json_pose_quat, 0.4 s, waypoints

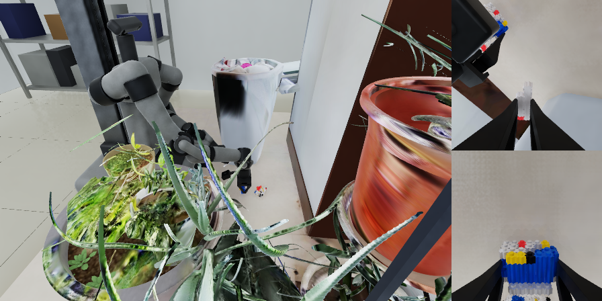R 446 -21 27, 7 0 -100, -4 100 0, 46. L 345 60 128, 62 1 -78, -62 62 -48, 11. Camera 430 -843 818, -8 82 -56, 100 10 0
{"right": {"position": [0.446, -0.021, 0.027], "rotation": [0.033, -0.022, 0.999, 0.000], "gripper": 0.046}, "left": {"position": [0.345, 0.060, 0.128], "rotation": [0.299, -0.416, 0.847, -0.139], "gripper": 0.011}}

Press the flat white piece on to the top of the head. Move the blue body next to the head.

{"right": {"position": [0.444, -0.013, 0.021], "rotation": [0.038, -0.045, 0.998, 0.001], "gripper": 0.041}, "left": {"position": [0.339, 0.057, 0.139], "rotation": [0.316, -0.393, 0.850, -0.154], "gripper": 0.007}}
